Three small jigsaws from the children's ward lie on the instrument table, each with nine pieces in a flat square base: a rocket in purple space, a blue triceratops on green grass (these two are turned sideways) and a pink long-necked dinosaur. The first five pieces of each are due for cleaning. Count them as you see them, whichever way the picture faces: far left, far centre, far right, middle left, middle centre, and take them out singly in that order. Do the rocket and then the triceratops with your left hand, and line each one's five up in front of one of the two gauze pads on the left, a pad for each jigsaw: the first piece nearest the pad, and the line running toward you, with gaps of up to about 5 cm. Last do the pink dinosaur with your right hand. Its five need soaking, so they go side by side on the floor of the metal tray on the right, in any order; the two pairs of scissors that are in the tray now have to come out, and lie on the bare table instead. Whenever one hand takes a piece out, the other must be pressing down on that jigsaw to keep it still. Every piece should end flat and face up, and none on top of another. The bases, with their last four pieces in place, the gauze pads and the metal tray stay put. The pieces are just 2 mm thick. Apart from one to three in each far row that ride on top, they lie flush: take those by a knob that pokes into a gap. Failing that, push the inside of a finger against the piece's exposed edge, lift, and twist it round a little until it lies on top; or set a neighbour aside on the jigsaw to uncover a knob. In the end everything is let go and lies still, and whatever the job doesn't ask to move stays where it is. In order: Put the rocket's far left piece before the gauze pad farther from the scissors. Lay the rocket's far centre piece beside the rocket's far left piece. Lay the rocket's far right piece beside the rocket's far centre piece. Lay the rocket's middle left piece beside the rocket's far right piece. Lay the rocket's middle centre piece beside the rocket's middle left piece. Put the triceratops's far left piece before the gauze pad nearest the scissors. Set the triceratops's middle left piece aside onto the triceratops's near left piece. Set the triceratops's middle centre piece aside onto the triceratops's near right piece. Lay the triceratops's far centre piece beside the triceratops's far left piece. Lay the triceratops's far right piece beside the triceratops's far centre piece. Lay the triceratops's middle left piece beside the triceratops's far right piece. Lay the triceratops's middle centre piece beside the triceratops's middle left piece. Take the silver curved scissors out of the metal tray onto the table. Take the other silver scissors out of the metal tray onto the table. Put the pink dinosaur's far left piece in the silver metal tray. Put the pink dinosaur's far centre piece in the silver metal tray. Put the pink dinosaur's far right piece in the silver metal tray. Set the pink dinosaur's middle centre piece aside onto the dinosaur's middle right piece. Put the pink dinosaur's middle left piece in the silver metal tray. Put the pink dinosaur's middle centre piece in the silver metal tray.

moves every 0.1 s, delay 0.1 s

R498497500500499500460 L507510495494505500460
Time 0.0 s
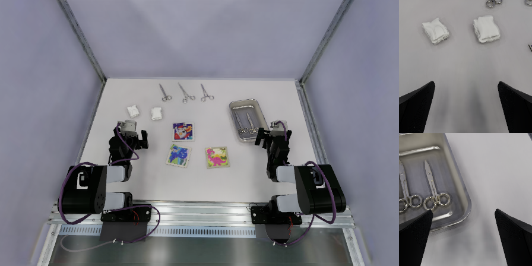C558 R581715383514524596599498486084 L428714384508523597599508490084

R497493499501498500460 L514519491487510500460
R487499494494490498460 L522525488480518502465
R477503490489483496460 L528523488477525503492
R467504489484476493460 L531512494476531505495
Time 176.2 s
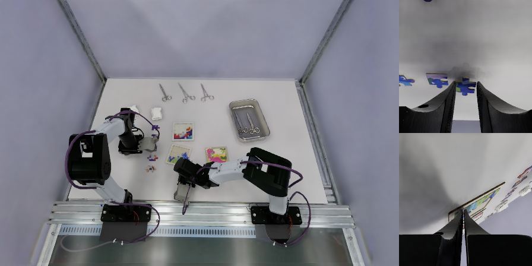C558 R480734348452580537417446510000 L416731366500600503495503400026

R502503498 L497510491496498500490
R502503499 L497510491496498500490
R502503498 L498509491497498500490
R502503498 L499507493
R502503498 L500503497
R502503498
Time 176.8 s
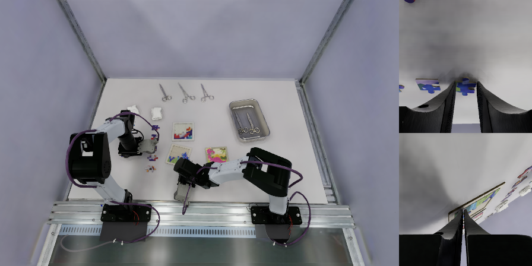C558 R480734348452580537417446510000 L416733364500600500496500400026

R502503498
R502503498
R502503498
R502503498
R502503499 L500499500500500500514
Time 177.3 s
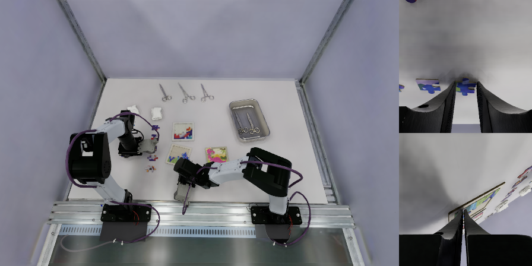C558 R480734348452580537417446510000 L416733364500600501496501400026

R502503498 L500499500500501500512
R502503498 L500493502503500500510
R502503498 L500487505506500500500
R502503498 L500481507508500500500
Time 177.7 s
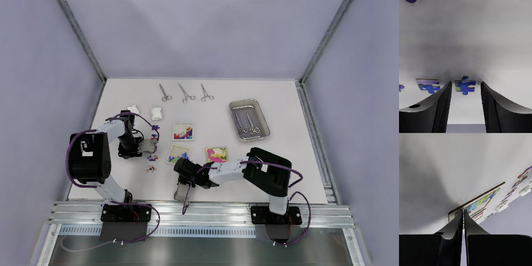C558 R480734348452580537417446510000 L416733364500600501497501400037

R502503498 L500475509511500500500
R502503498 L500473509512500500500
R502503498 L500473509512500500500
R502503498 L511477504510497499500
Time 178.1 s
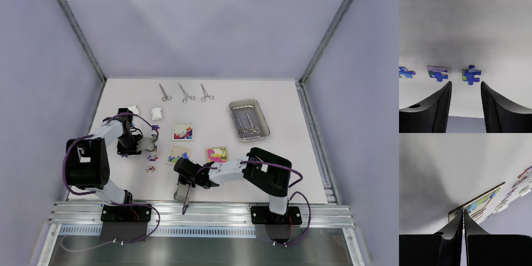C558 R480734348452580537417446510000 L416728366500600509497509400037

R502503498 L521481499508494498500
R502503498 L540486494505495497500
R502503498 L554489491503497497500
R502503498 L567492487501499497500
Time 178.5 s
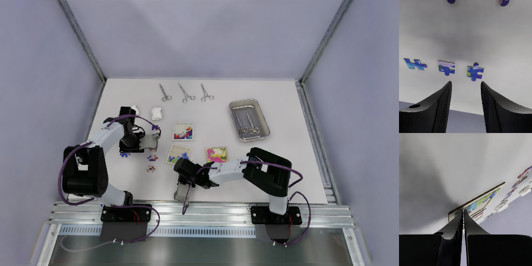C558 R480734348452580537417446510000 L425723367502599517499517401037

R502503498 L573493483499500497500
R502503498 L578492483498502499500
R502503498 L581492485498504500500
R502503498 L582492490498505501500
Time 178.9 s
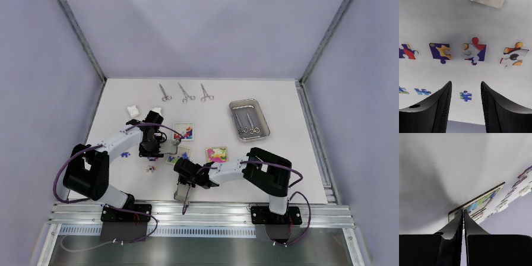C558 R480734348452580537417446510000 L446723361504599513492514401037

R502503498 L582494492498507502500
R502503498 L576495493498507503500
R502503498 L571496494498508504500
R502503498 L560499495499507504500
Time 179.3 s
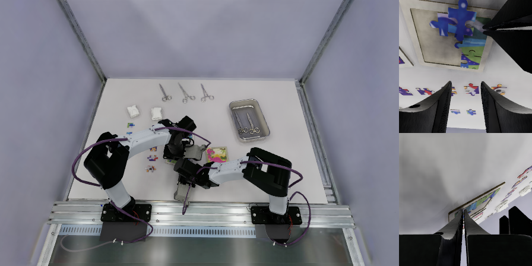C558 R480734347452580537417446510000 L472724357503600509480510403037

R502503499 L551502496499507503500
R502503499 L534507497498506503500
R502503499 L523509499498505503500
R502503499 L513505500499503502500
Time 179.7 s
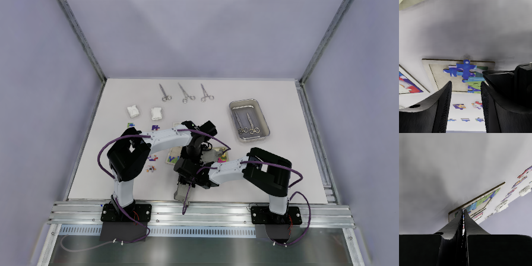C558 R480734347452580537417446510000 L486727356500600507472507404037

R502503499 L509499500
R502503499 L507494501
R502503499 L507493500
R502503499 L507493500
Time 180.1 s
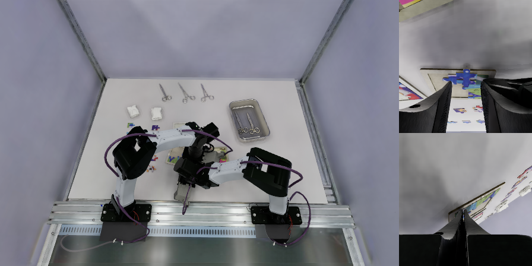C558 R480734347452580537417446510000 L487729356498600506471505404037

R502503499 L507493500
R502503499 L507493500
R502503499 L505495501
R502503499 L503497501
R502503498
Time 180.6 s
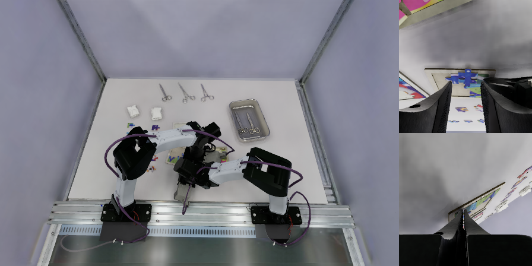C558 R480734347452580537417446510000 L489728356499600506470506405037

R502503499
R502503499
R502503499
R502503499 L500496499500494499506
R502503499 L500491498501487498506
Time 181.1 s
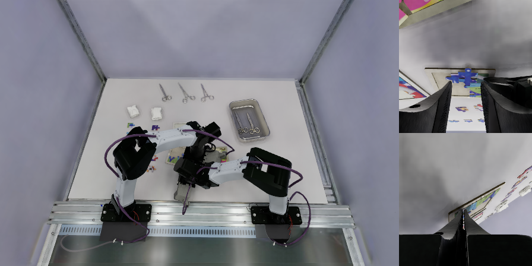C558 R480734347452580537417446510000 L489728356498600506470506405037

R502503499 L500490498500474497505
R502503499 L499490498499463496500
R502503499 L500491500498451494500
R502503499 L501494501497443494500
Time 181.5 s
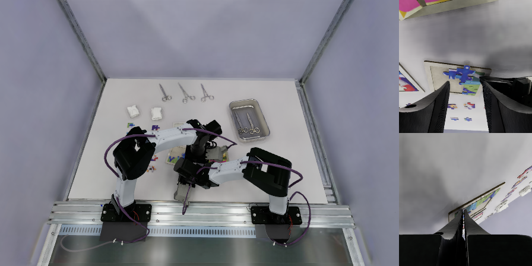C558 R480734347452580537417446510000 L490725355500600507490507401042

R502503499 L500498506496436493500
R502503499 L502501509495432493500
R502503499 L501504511496432492500
R502503498 L501504512496433492500
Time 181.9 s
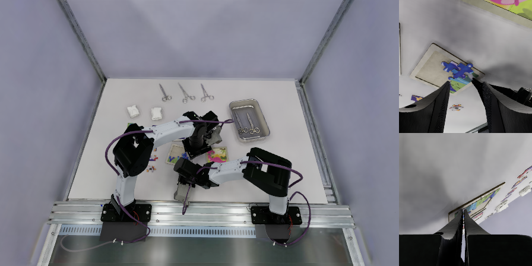C558 R480734347452580537417446510000 L490723359502600507553504415042

R502503499 L499504512498440492500
R502503499 L499504512499447493500
R502503499 L498506510499458495493
R502503499 L496508507499467496493
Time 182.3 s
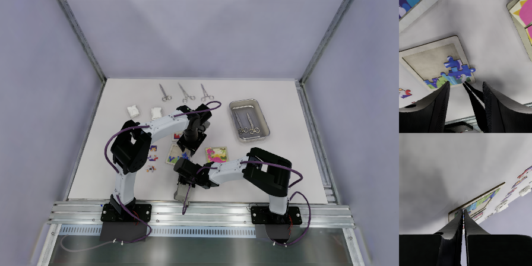C558 R480734347452580537417446510000 L488723363503600507588501453041

R502503499 L493512502498481499495
R502503499 L490517498497491501500
R502503498 L492515497497497501500
R502503498 L494513498
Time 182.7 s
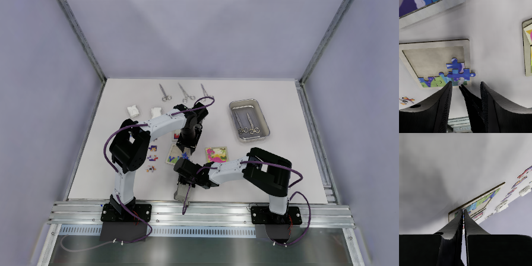C558 R480734347452580537417446510000 L486725363502600506594500466036

R502503499 L495511499
R502503499 L495511499
R502503499 L495510499
R502503499 L495510499
R502503499 L496509499
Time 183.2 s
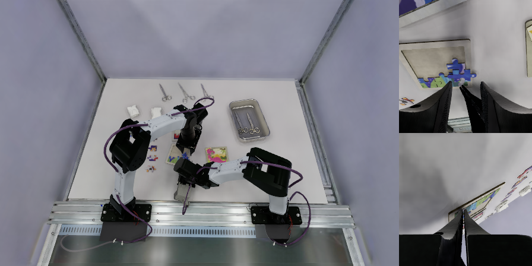C558 R480734347452580537417446510000 L486726363502600505594500466036

R502503499 L498506500
R502503499 L500503500
R502503499
R502503499
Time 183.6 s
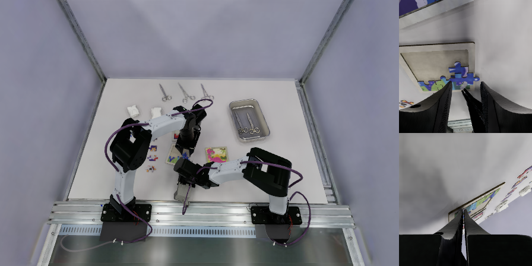C558 R480734347452580537417446510000 L485728363502600504594500467036

R502503499
R502503498
R502503498 L500499500500498500500
R502503499 L500499501500496500500
R502503499 L499502502499496501500
R502503499 L499505502498496501500
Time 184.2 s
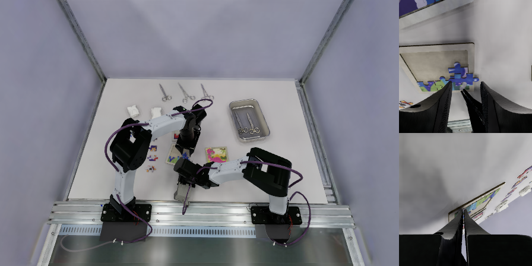C558 R480734347452580537417446510000 L485728363502600505595499469036

R502503499 L498509501497497502500
R502503498 L499511500497499503500
R502503499 L499511500497499503500
R502503499 L500509500497500502500
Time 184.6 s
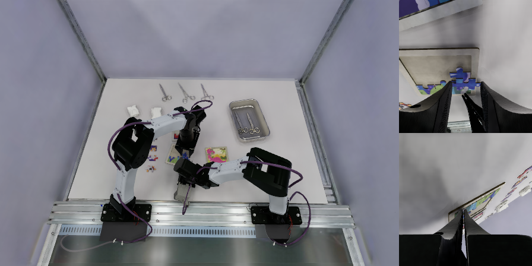C558 R480734347452580537417446510000 L484731363500600502595501470036

R502503499 L500506500
R502503499 L501503501499500501500
R502503499 L501502502
R502503499 L501502501
R502503499 L501502502
R502503499 L501502502
R502503499 L501502502
R502503499 L501502502
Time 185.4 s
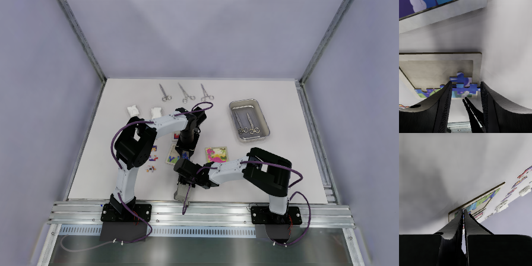C558 R480734347452580537417446510000 L484733363498600499595502470036

R502503499 L501501502
R502503499 L501501501
R502503499 L501501502
R502503499 L501501502
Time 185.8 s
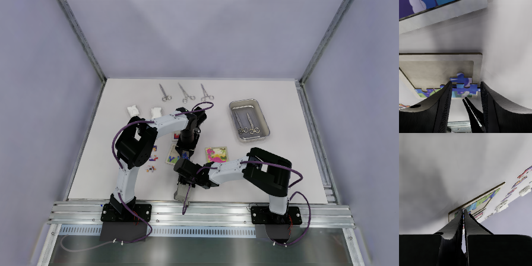C558 R480734347452580537417446510000 L484733363497600499595502470036

R502503498 L501501502501500500481
R502503499 L501501501501500500481
R502503499 L501501501501500500484
R502503499 L501501501501500500484
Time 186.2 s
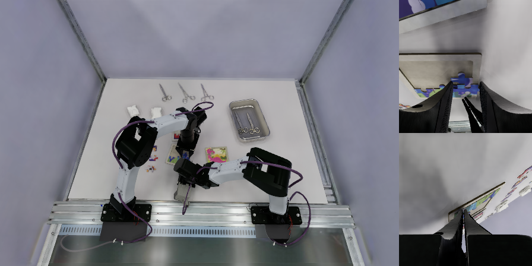C558 R480734347452580537417446510000 L484733362497600498596502470033

R502503499 L501501501501500500484
R502503498 L502493502502500498490
R502503499 L503485503504500496490
R502503499 L504477505506500495490
R502503499 L504470507508500494490
R502503499 L504471507508500494490
R502503499 L504471506508500494490
R502503498 L504471506508500494490
R502503498 L504471506508500494490
R502503498 L504472506508500494490
R502503498 L504472506508500494490
R502503498 L504473505507500494490
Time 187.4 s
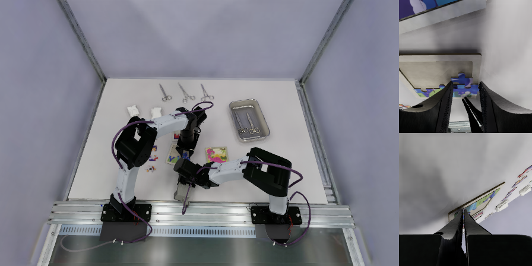C558 R480734348453580537417446510000 L484732363498600500596502471033

R502504497 L504476504505500495490
R502505496 L504481502503500496490
R503506496 L502488500501500497486
R500502498 L499501498
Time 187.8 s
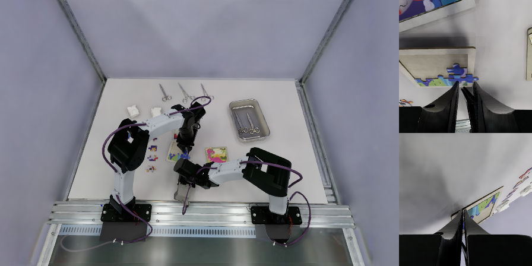C558 R480734347453580537416446511000 L486724365505600508596498471017

L498511497496500503500
L497513498496500503500
L498512499497500503500
R501501499 L498511500498500502500
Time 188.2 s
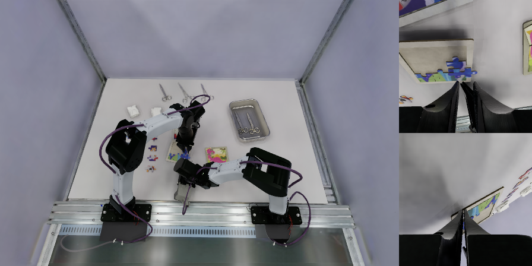C558 R480734347453580537416446511000 L485724364505600506596497471017

R501501499 L499506500
R501502499
R501501498
R501501498
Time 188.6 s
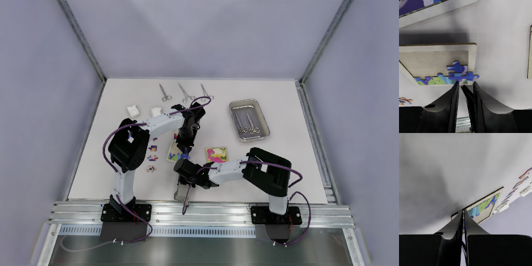C558 R480734347453580537416446511000 L485726364503600505596498471017

R501502498 L502496501503500499519
R501502499 L504493501505499497519
R501502499 L501495492504499497514
R501501499 L499497481504499498500
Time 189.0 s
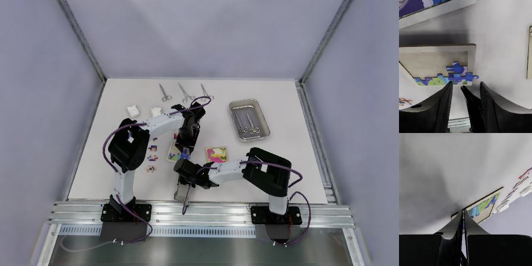C558 R480734347453580537416446511000 L485726364504600506596498471035

R501502499 L495502477500500500500
R501501498 L495505480498501502500
R501502498 L499504489
R501502498 L499503492
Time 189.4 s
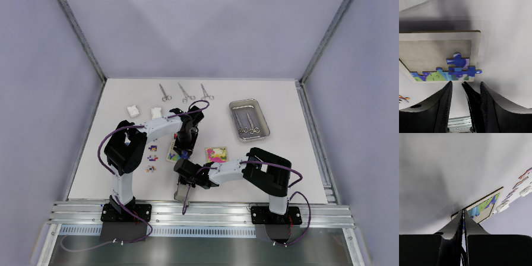C558 R480734347453580537416446511000 L484727360504600505596498471035

R501502499 L499503492
R501502499 L498503492
R501502499 L499503492
R501502498 L498503492
R501502498 L499502493
R501502499 L500500496
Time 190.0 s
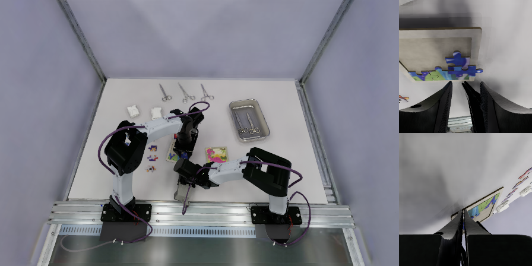C558 R480734347453580537416446511000 L483728359503600504596499471035

R501502499 L501498499
R501502499 L501497501
R501502498 L500497502
R501502498 L500497501
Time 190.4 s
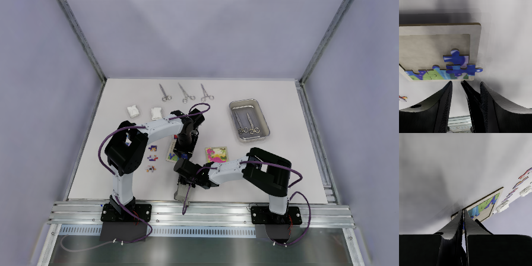C558 R480734347453580537416446511000 L483728358502600503596499471035

R501502498 L500497501
R501501499 L500498501
R501501499 L500498501
R501501499
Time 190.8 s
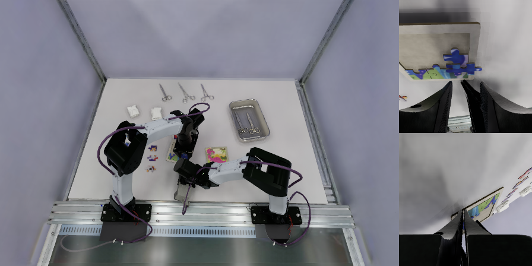C558 R480734347453580537416446511000 L483727358503600504596499471035

R501501499
R501502498
R500498500500500500500 L501495501501493499509
R499494501501500501500 L503491502502486497509
R497490502501500502500 L504489503501472497507
R495486503501500503500 L504490503500460496500
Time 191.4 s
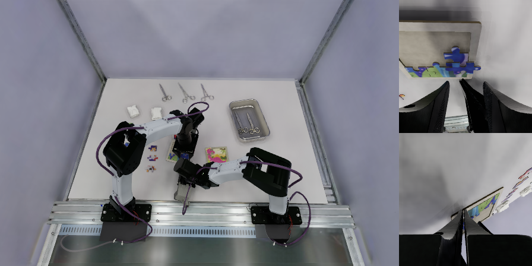C558 R480734347453580537416446511000 L484726358504600505597498477044

R494482503502500504500 L503494504498448496500
R493478504502500505500 L500498505496440496500
R493474504502500506500 L498499509495432495500
R492469504503500508500 L497499512495428494500
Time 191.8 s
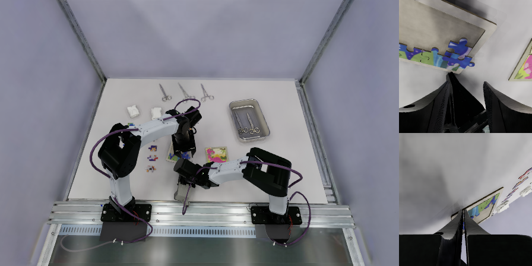C558 R480734347453581536416446511000 L485724358504600507598494521044

R490465505504500509500 L496500512496428493500
R488461506505501510500 L496500510496429493500
R485455509506501513500 L495501507497437493500
R483450510507501515500 L494502505497443494500
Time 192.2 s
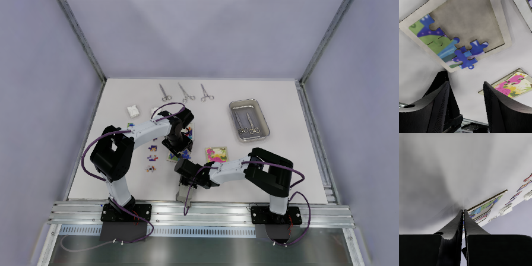C558 R482735346456583533414450512000 L482723359505600507559492580044

R480448516510501514500 L494504502497456496493
R479448521513502513500 L493505500497465498493
R479460523512503510500 L494509498497480500494
R476469524512502508500 L493513494496491502500
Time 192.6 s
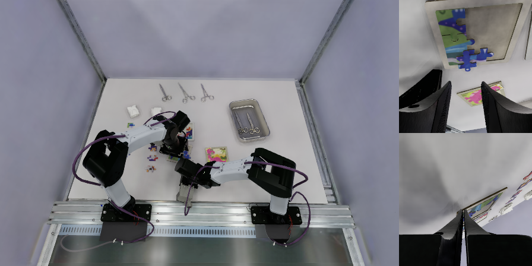C558 R483734345456584533414450512000 L481724359506600507529491595038

R475474523511502508500 L495511495496498503500
R477481520509501507500 L496509497497500502500
R479477517509501509500 L497507498498500502500
R480474516509501509500 L497507499498500502500
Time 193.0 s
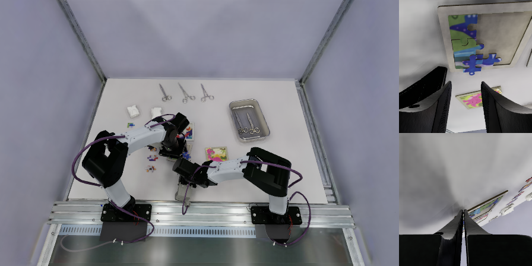C558 R482735347458584535413452512000 L480725358505600506525493597038

R481474515509501509500 L497507498497500502500
R481474515509500509500 L497507498497500502500
R481474515508500509500 L497507498497500502500
R481474515508500509500 L497506499498500502500
R481474514508500509500 L498506499
R483475512507500509500 L498504500
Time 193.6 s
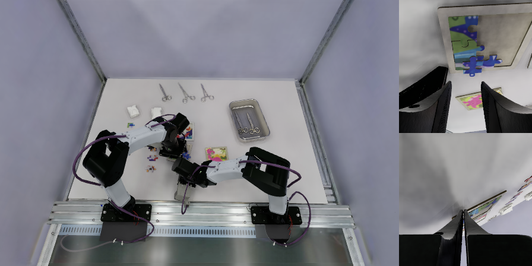C558 R481735348458583536413452511000 L480726358505600506525493597038

R486478511506501509500 L499502500
R490482509505501507500
R491484507504501506500
R494486506503501505500 L499500497
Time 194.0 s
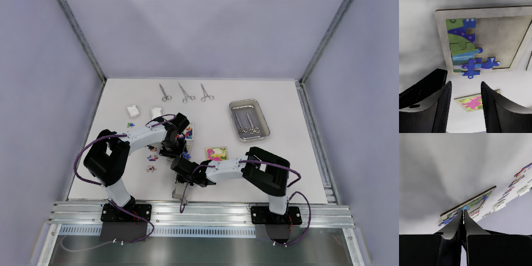C558 R478732349455580538415448509000 L480726359504600506524493597037

R496488505502501504500 L498501496
R497490504502501504500 L498501496
R497490504501501503500 L498501495
R498491504501501503500 L498501495
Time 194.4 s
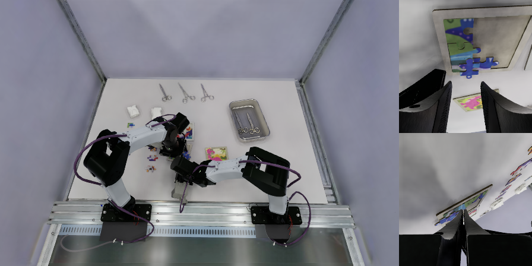C558 R477731350453579539416447508000 L480726359505600507524492597037

R498492503 L498501495
R498492503 L498501495
R499492503 L498501495
R499493503 L498501495
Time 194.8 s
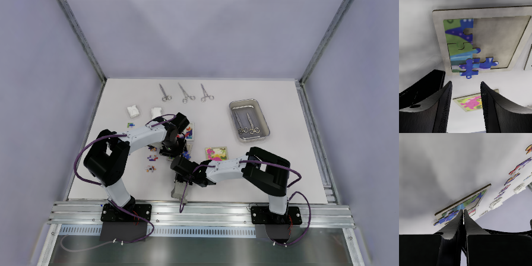C558 R477731349453579539416446508000 L480726359505600507524492597036

R500494504 L498501495
R500494504 L498501496
R499494504 L497501497
R499495503 L497501499497501501500
R499495504 L497501503497502502500
R499495505 L497502507497502502500
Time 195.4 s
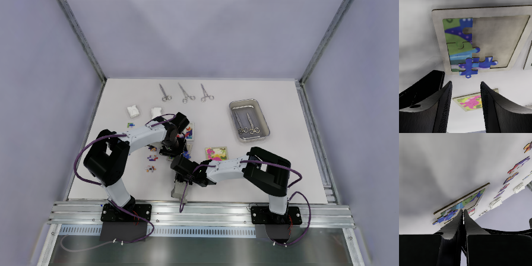C558 R477730350452579539417445508000 L480726359505600507524492597036

R501497507 L496504509498501502500
R501498508 L495505510
R501502506 L493506508499500503500
R502506505500499499500 L493507505500500504500
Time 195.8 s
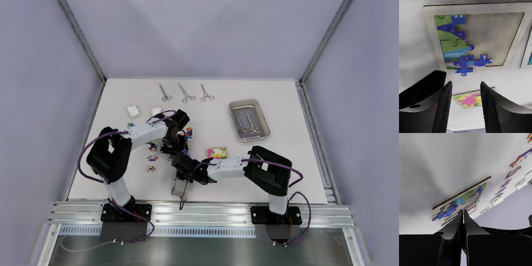C558 R478729353453578540417445510000 L481725362507600504524494597036

R502511502500499498500 L492508502500500504500
R502516499499498497500 L491509500499501504500
R503519499499499496500 L491509500499501504500
R503523498498499495500 L491508500499501504500
R504524498498499494500 L491509500499501505500
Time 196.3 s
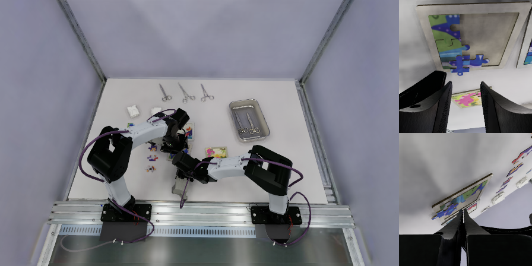C558 R478729353453578541417445509000 L482725362507600504523494597036

R504526498498499494500 L491508500500501505500
R504525498498499494500 L492508500500501505500
R504524498498499495500 L492507500500501504500
R504524498498499495500 L492507500500501504500
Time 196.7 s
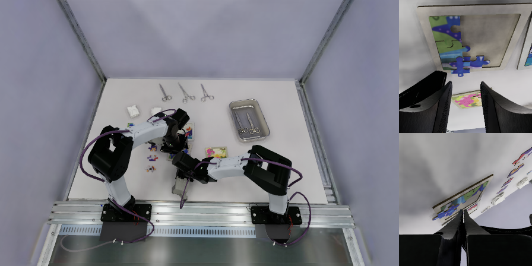C558 R478730353453578541417445510000 L482726362507600504523495597036

R504524498498499495500 L492507500500501504500
R504524498498499495500 L492507500500501504500
R504524498498499494500 L492507500500501504500
R505523497498499494500 L493506499500501504500
R507520496497499494500 L495504498
R509517495497499494500 L498501498
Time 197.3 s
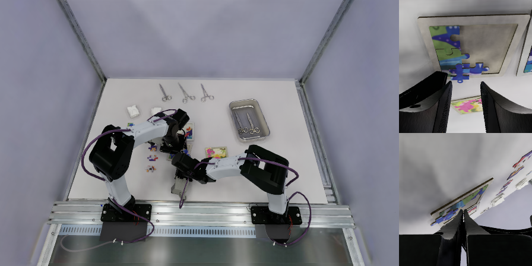C558 R477732354452578541417444509000 L480728363503600504524495597036

R509514495497500494500 L500499498
R509512495497500495500 L500498498
R508511495497500495500 L501498498
R507509495497500496500 L501498499
